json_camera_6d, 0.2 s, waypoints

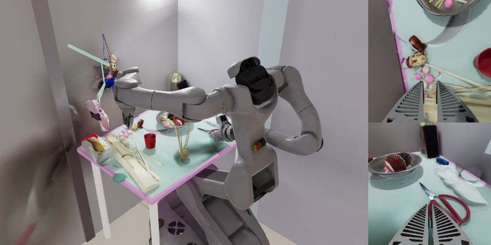R 150 69 2081, -33 8 94, 91 -23 34, 6. L -306 12 2038, -11 70 71, 59 62 -52, 30. Camera 1248, 0 -83 -56
{"right": {"position": [0.150, 0.069, 2.081], "rotation": [-0.243, -0.970, -0.004, 0.911, -0.230, 0.343], "gripper": 0.006}, "left": {"position": [-0.306, 0.012, 2.038], "rotation": [0.801, -0.358, 0.480, 0.588, 0.621, -0.519], "gripper": 0.030}}

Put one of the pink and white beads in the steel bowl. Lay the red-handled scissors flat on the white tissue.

{"right": {"position": [0.150, 0.071, 2.082], "rotation": [-0.247, -0.969, -0.005, 0.908, -0.233, 0.348], "gripper": 0.000}, "left": {"position": [-0.313, 0.028, 2.048], "rotation": [0.810, -0.342, 0.476, 0.575, 0.618, -0.536], "gripper": 0.032}}
